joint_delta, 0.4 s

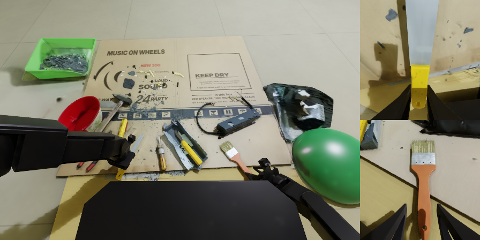R joints 16 29 13 -73 -11 23 6, 368 -275 58, 58 37 -73, 53 -85 -1, 44. L joints 45 -35 -110 71 90 24 -46, 393 273 55, -24 9 -97, -33 -94 -1, 21. Torso joints 327. Base. Camera 218 25 757, 50 0 -86, 0 -100 -1

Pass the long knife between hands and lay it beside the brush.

R507502471315457461703508 L523555595518598613478488
